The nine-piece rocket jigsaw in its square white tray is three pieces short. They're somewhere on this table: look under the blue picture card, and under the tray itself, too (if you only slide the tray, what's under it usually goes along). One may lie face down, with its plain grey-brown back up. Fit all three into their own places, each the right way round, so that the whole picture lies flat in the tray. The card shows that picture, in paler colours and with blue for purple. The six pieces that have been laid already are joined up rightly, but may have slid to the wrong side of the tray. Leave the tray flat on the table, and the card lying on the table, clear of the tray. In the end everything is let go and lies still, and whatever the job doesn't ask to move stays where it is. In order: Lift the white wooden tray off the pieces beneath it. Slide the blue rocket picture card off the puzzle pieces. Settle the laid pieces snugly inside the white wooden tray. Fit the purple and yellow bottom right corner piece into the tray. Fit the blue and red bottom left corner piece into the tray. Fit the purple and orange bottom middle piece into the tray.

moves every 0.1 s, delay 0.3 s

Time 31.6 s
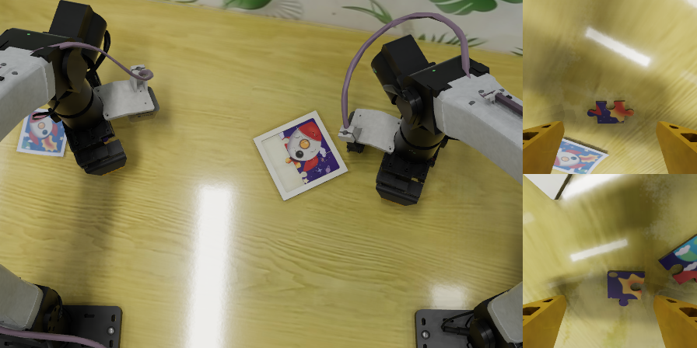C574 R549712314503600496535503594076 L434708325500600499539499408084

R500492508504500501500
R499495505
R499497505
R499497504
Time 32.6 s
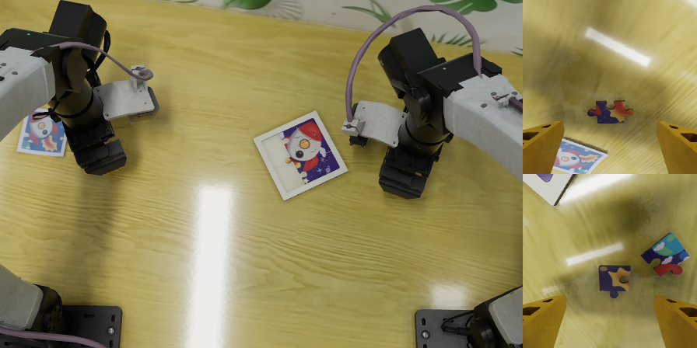C574 R549709316501600501535499594076 L434708325500600499539499408084

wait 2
R501505500500500500467
R501509500500500500467
R503512498499500500484
R504512494497500499500
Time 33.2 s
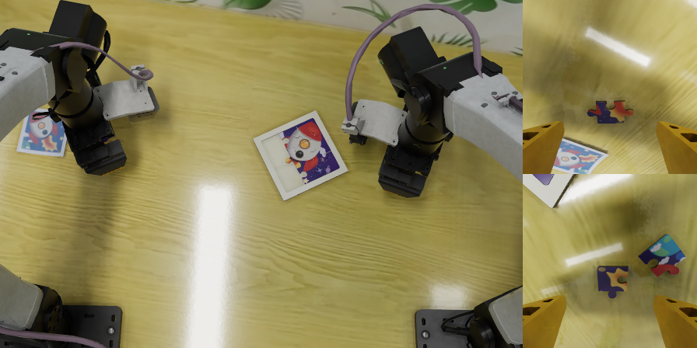C574 R549709317501600502535498594068 L434708325500600499539499408084

R505515490495500498500
R505518488494500498500
R506521488494500498500
R507524486493500498500
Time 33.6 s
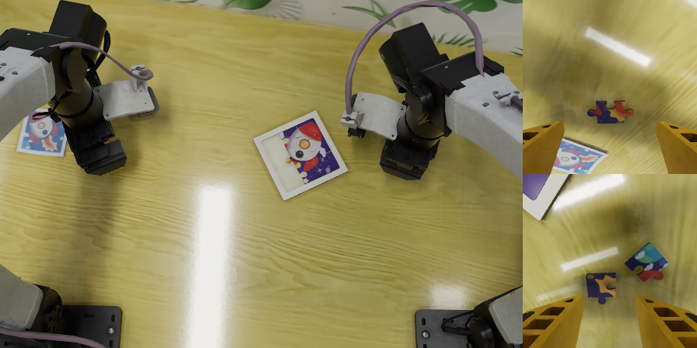C574 R548709320499600507535494593044 L434708325500600499539499408084

R507522484492500497500
R506519484492499497500
R506516485493499497500
R506516485493499498500
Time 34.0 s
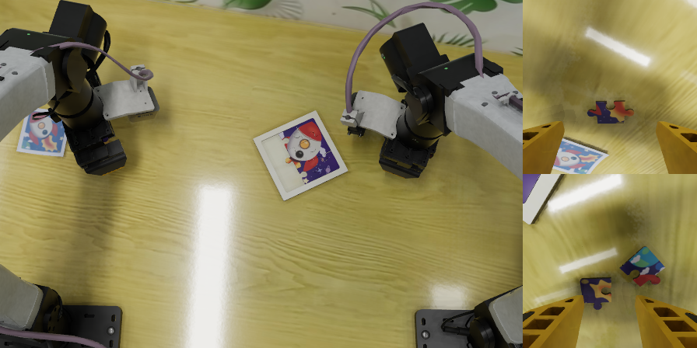C574 R548710321499600508536493593044 L434708325500600499539499408084

R505516485493500498500
R505516485493500498500
R504513487494500498500
R502507493497500499500
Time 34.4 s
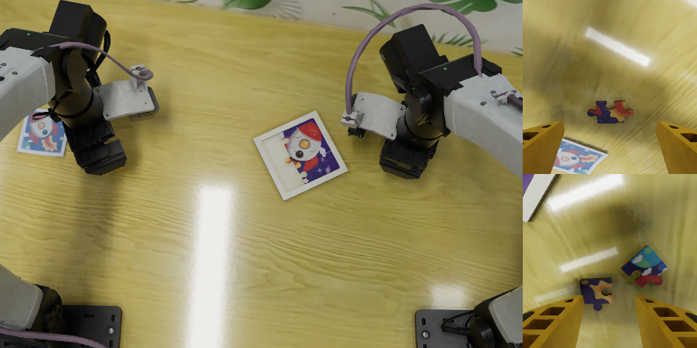C574 R549711320499600506535494593044 L434708325500600499539499408084

R501502497
R500501497
R500502497
R500502497
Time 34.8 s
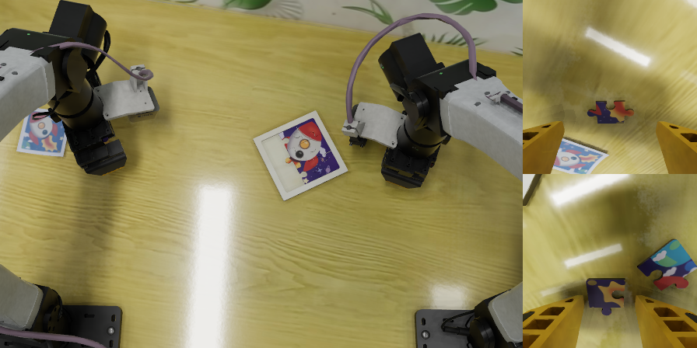C574 R550714318501600502535498594044 L434708325500600499539499408084

R500502497
R500501497
R501501497
R500502497
R500502497
R500501498
R500501497
R500501498499500500478
R501502498499500500478
R500501498499500500490
R500501498499500500494
R500501498499500500494
R500501498499500500494
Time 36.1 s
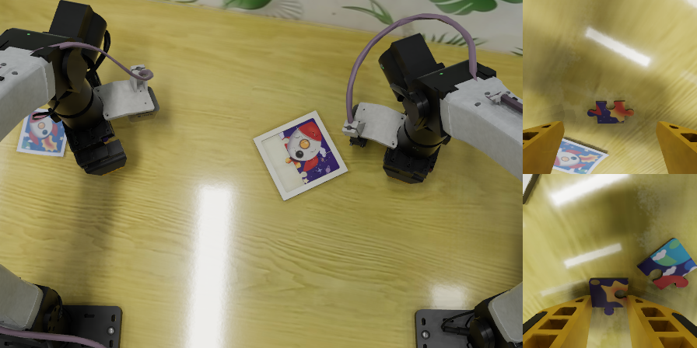C574 R550714318501600502535497594029 L434708325500600499539499408084

R497490508504500501504
R493478518508500503500
R493474517508500503500
R493470517508500503500
R480469514508492500500
R466471512509485497500
R456474510510479495500
R455477508509477494500
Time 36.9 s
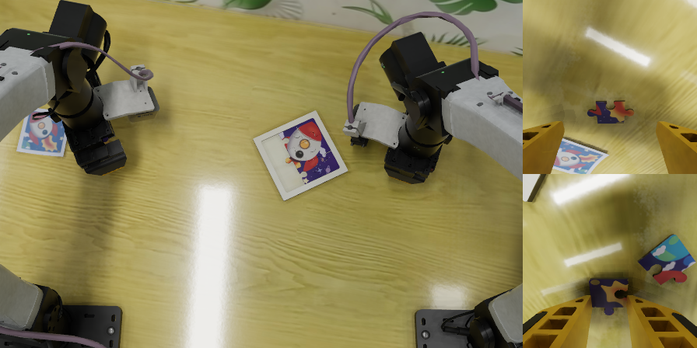C574 R550712317502600502535498594029 L434708325500600499539499408084

R457481507508477492500
R458486506507477491500
R457488505507476491500
R456488505508476492500
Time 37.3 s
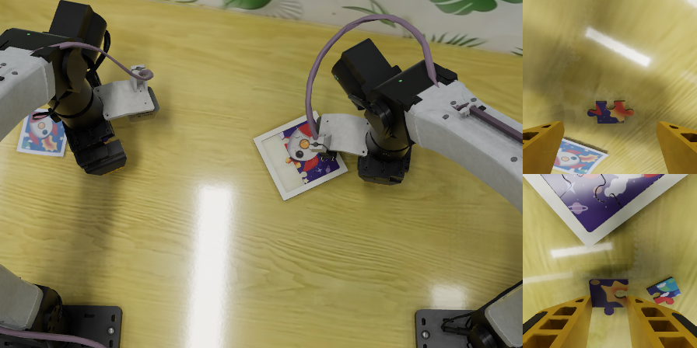C574 R536708315507600507510493599029 L434708325500600499539499408084

R458489506508477493500
R462490506507480494500
R468491507506483495500
R477490509506489498500
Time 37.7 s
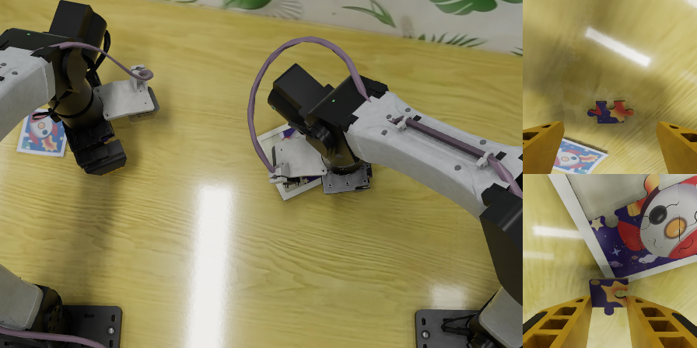C574 R523708311515598512483491598029 L434708325500600499539499408084

R479489509506491499500
R479489509505491499500
R476490508505491499500
R478491507504492499500
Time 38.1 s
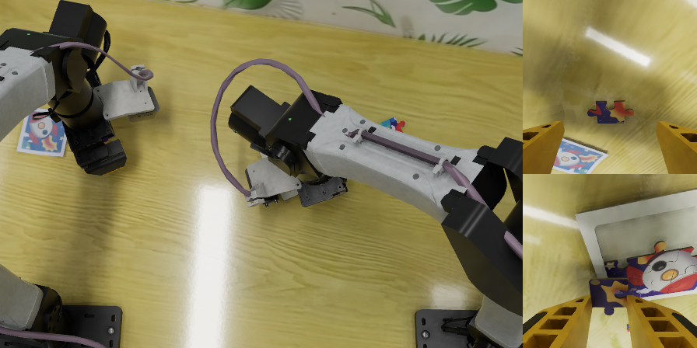C574 R518709310518597515470491595029 L434708325500600499539499408084

R480490507504493500500
R480490507505493500500
R480490507505493500500
R481490506504493500500
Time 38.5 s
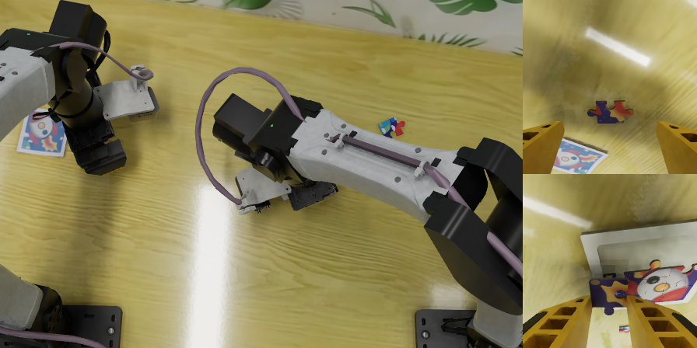C574 R514710310520596517463491593029 L434708325500600499539499408084

R484490507504495501500
R486489508504496502500
R487489509504497502500
R487489509504498502500
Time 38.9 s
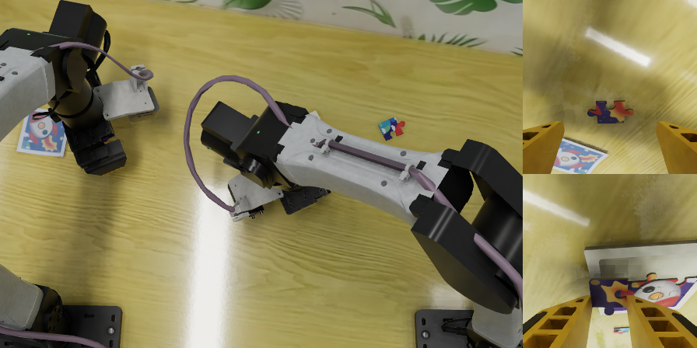C574 R512710309522596519458492590029 L434708325500600499539499408084

R487489508504498502500
R488489508504498502500
R491491506503498502500
R495495504
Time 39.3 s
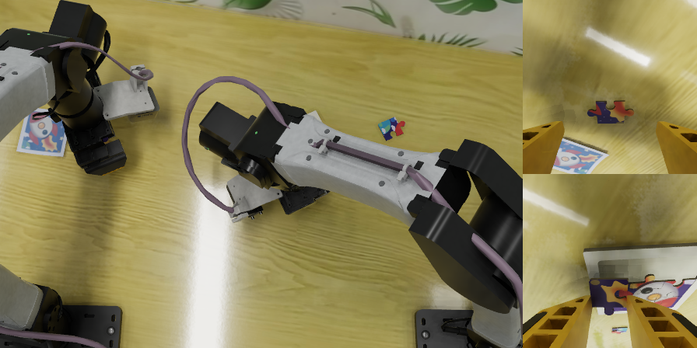C574 R511709309522596520457491590029 L434708325500600499539499408084

R498497502
R499498501
hold
hold
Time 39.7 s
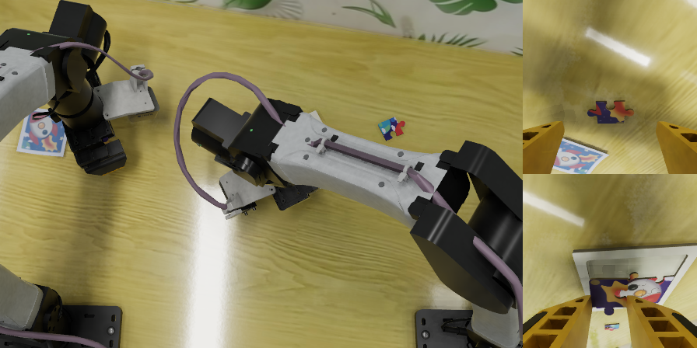C574 R508707311520595523456488589029 L434708325500600499539499408084

hold
R500503499
R500506499
R500509499
R501512498
R502515497
R504514496
R506512495
R507511495
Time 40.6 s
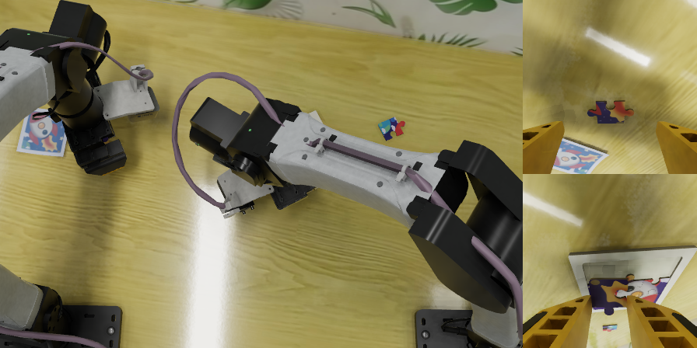C574 R507708312518595524455487588029 L434708325500600499539499408084

R506510495
R506510495
R506509495
R505507496
R503504498
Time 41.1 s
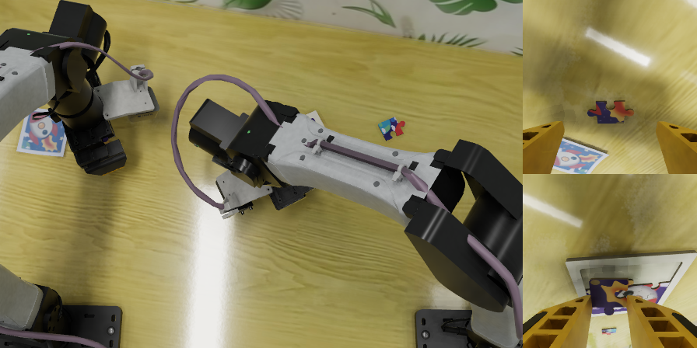C574 R507709311519595523455487588029 L434708325500600499539499408084

R501502499
hold
hold
hold
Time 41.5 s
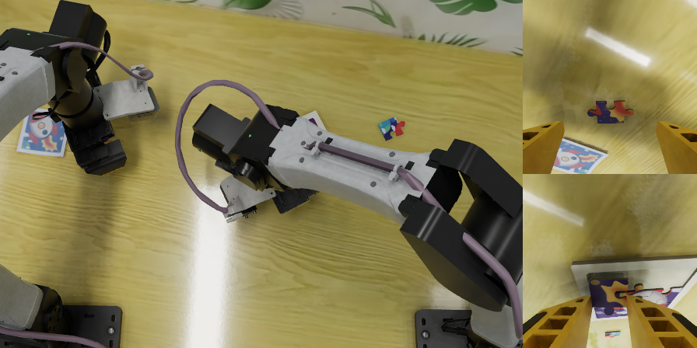C574 R509711310520595522455489588029 L434708325500600499539499408084

R500501500
R499501500
R498501498
R497500495
R496500494
R496500494
R498500496
R499500497
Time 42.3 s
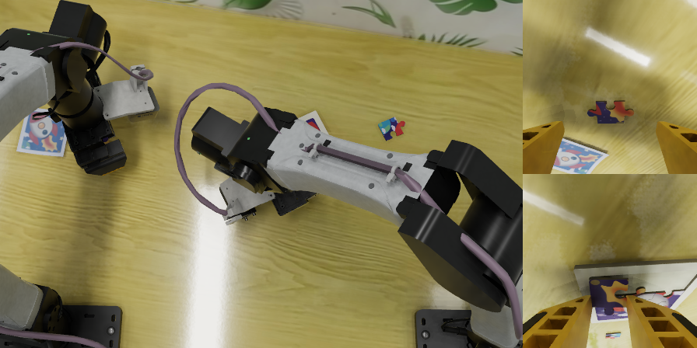C574 R508712310520595523454489588029 L434708325500600499539499408084

hold
hold
R500500500500501500514
R500500500500500500506
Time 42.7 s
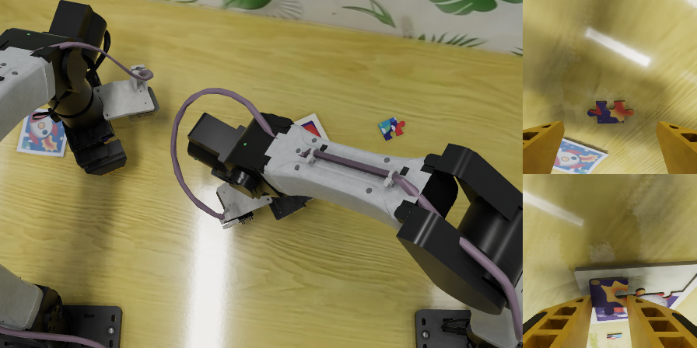C574 R507712309520595523454488588029 L434708325500600499539499408084

R500498500
R500497500
R500494501
R499492501
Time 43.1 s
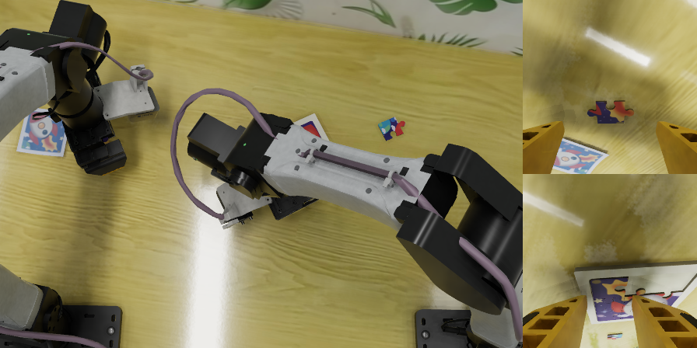C574 R507712308520595523455488588037 L434708325500600499539499408084

R499492501
R498492502
R497492502
R497492502
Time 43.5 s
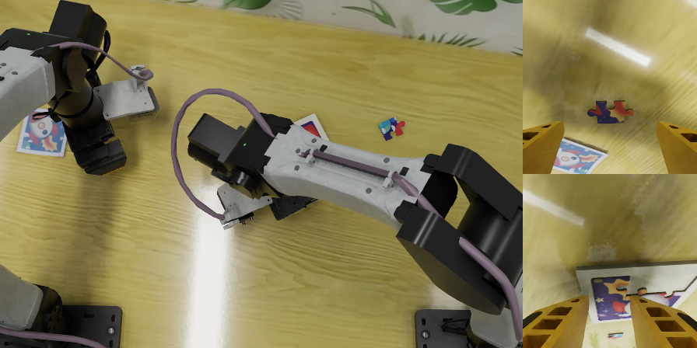C574 R508712308521595522455489588035 L434708325500600499539499408084

R496492503
R495493503
R495493503
R497494503
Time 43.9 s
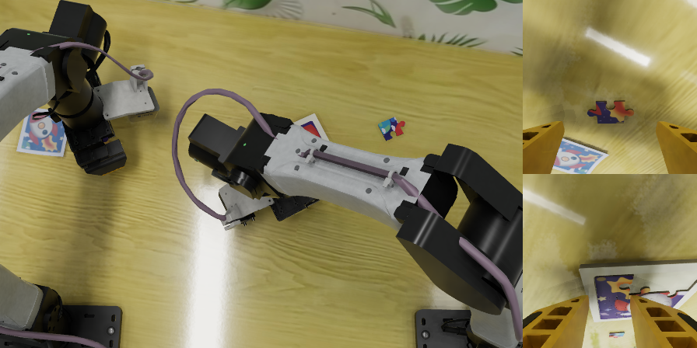C574 R508711308521595522455490588035 L434708325500600499539499408084

R498495502
R499496501
R499496501
R499497501
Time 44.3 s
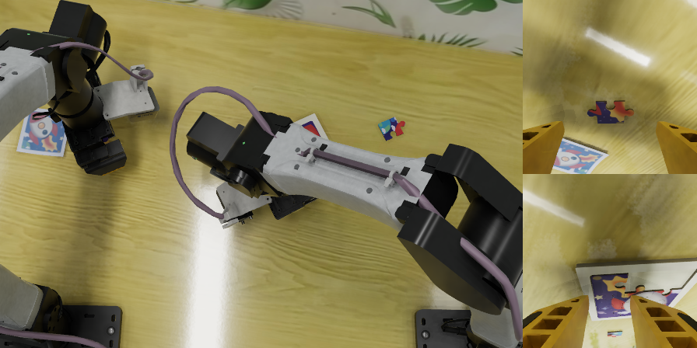C574 R507711308520595523455489588035 L434708325500600499539499408084

hold
hold
hold
hold
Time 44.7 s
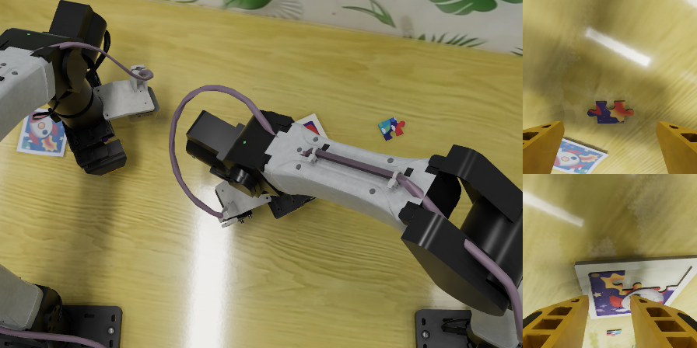C574 R507710309519595523455488588035 L434708325500600499539499408084

R513495506498500502509
R525490513496501504509
R531488513495500504505
R538494514493500503500
R540501511491499503500
R537505508490498503500
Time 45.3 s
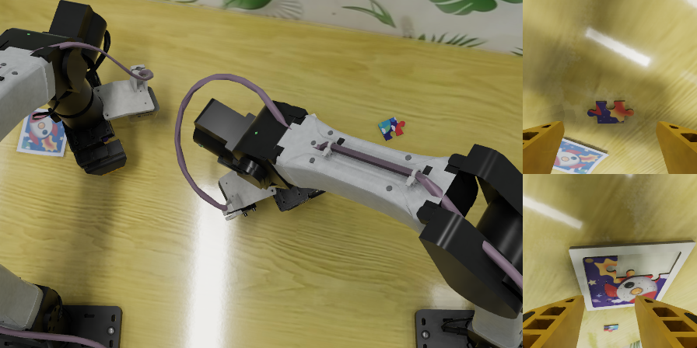C574 R511704313515596524457485589043 L434708325500600499539499408084

R538507508490498504500
R538509508490497504500
R535511507490497504500
R534514509491497505500
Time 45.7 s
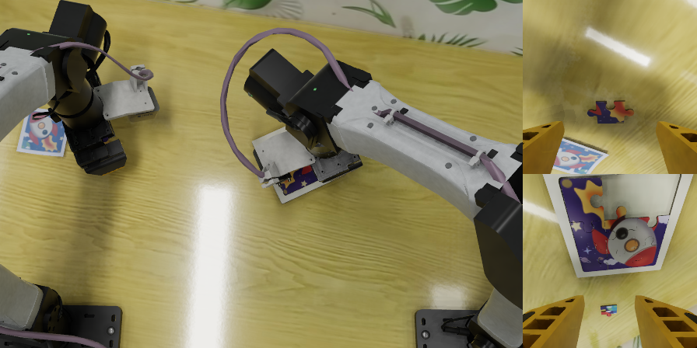C574 R521702319513597519459488590043 L434708325500600499539499408084

R532516508491497506500
R531516507491497506500
R521514501492497505500
R516516499493496504500
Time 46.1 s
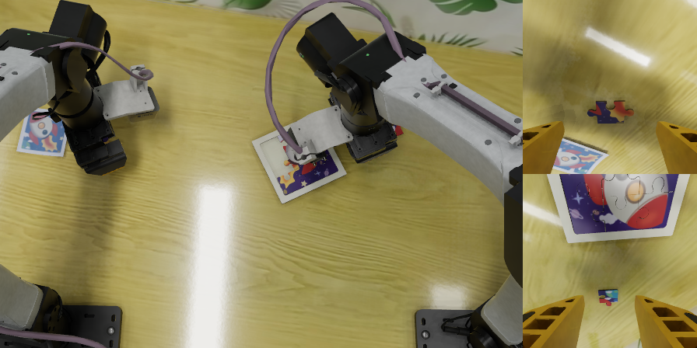C574 R533702325509599513461492592043 L434708325500600499539499408084

R513518499493497504500
R515519499493498504500
R514520498493499503500
R511521496493499502500
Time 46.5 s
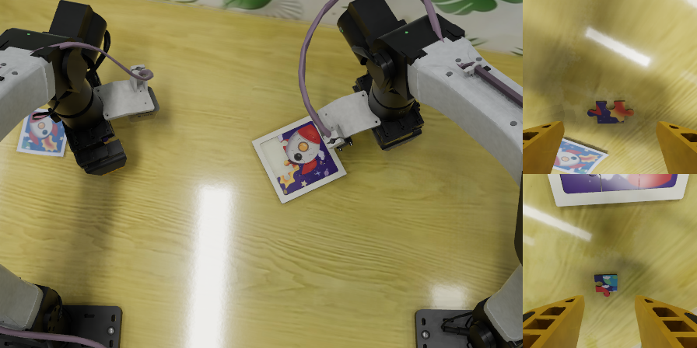C574 R540702329504600509460493591043 L434708325500600499539499408084

R510522495492499502500
R510523494492499502500
R510524495492499502500
R509523495492499502500
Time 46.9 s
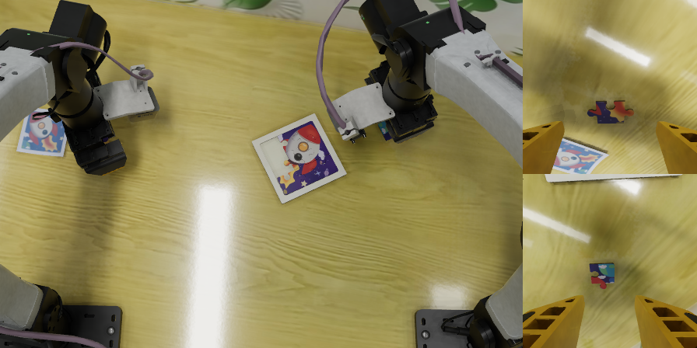C574 R544703331501600509460493591043 L434708325500600499539499408084

R507522494492500501500
R505521493493500501500
R503519493494500501500
R502518493494500501500
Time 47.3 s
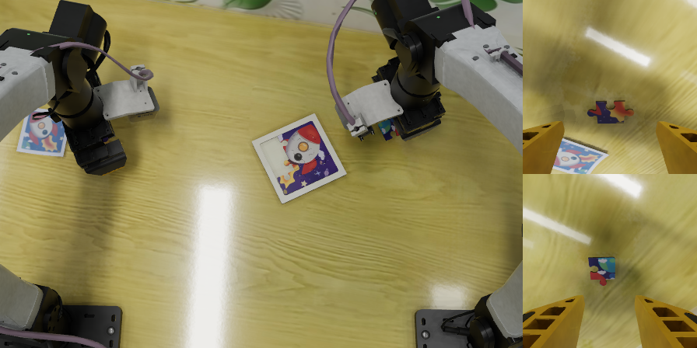C574 R546704332500600507460494591043 L434708325500600499539499408084

R503518493494500501500
R503518493494500501500
R503516492495500500500
R501511493496500500500
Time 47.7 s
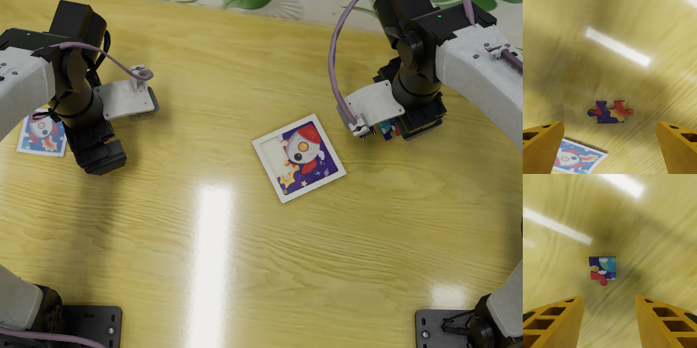C574 R546705332500600506459494591043 L434708325500600499539499408084

R500505497
hold
hold
hold
